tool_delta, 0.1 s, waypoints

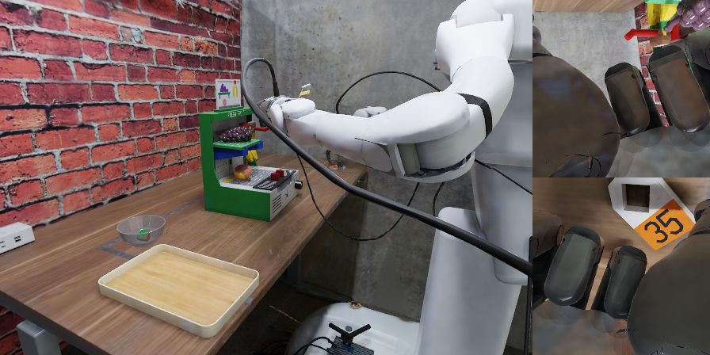R 354 385 1564, 0 100 -1, 30 -1 -95, 65, tips -27 -119 250, -26 -197 252, -3 -137 150, 18 -140 143, 34 -152 127. L 59 127 1005, 19 70 69, -64 -44 62, 76, tips -55 123 240, -56 212 239, -19 146 142, 0 150 131, 19 159 122. Camera 418, 0 28 96, 100 0 0

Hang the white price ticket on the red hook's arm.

R499498504500500501503t500500500i500500500r500500500l500500500 L500500500500500500503t500501500i501499500r500500500
